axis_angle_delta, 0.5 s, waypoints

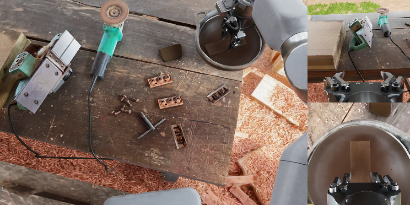R 662 -338 43, 0 3 -100, 97 23 1, 46. L 299 451 154, 75 -29 -59, -37 -93 -2, 88. Camera 130 -6 885, 37 -4 -93, -12 -99 0

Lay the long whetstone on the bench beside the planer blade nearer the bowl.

right position: 0.0 0.0 1.3; gripper: 3.1
